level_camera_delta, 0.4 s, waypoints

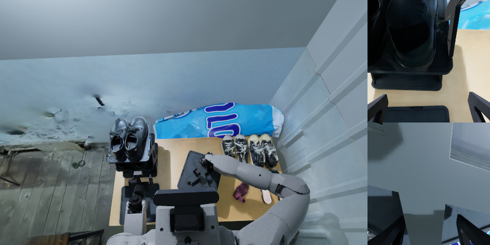R 147 1238 360, 12 99 9, -58 -1 81, 58. L -259 1180 280, -4 62 78, 100 -1 6, 89. Camera 1436, -1 87 48, 100 1 0

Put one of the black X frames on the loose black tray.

R502500499498500500499
